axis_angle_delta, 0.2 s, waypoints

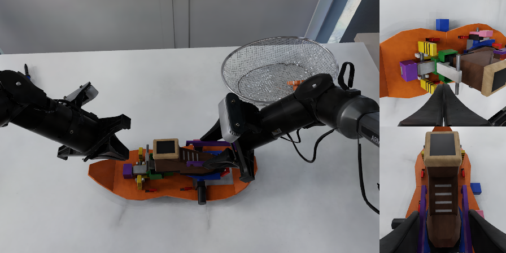R 379 -54 116, -2 76 -64, 100 3 0, 49. L 374 111 129, 3 -58 -81, 1 -81 58, 0. Camera 83 -6 643, 56 -2 -83, -3 -100 0

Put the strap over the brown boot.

right position: 0.1 0.8 0.3; rotation: -0.82 -0.06 0.56 1.9; gripper: 0.8
left position: 0.0 0.0 0.0
